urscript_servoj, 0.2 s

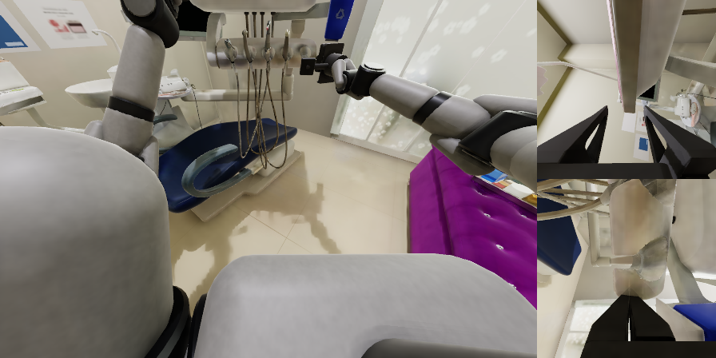R joints -64 36 -42 -83 -22 10 -8, 749 -115 925, 94 35 -2, 1 1 100, 0. L joints -46 33 2 -110 -56 22 -40, 676 279 1122, 97 9 22, 22 2 -98, 55. Torso joints 280. Base. Camera 65 59 1017, 70 -1 -72, -1 -100 0
servoj([-1.1104, 0.6214, -0.7388, -1.4466, -0.3795, 0.1670, -0.1481]) # right
rq_move(255) # right
servoj([-0.8076, 0.5686, 0.0266, -1.9269, -0.9726, 0.3868, -0.7054]) # left
rq_move(98) # left
set_torso([0.280])
set_base([0.000, 0.000, 0.0000])

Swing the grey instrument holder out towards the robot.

servoj([-1.1233, 0.6672, -0.7866, -1.5608, -0.3458, 0.2755, -0.1572]) # right
rq_move(97) # left
set_base([0.000, 0.000, 0.0002])
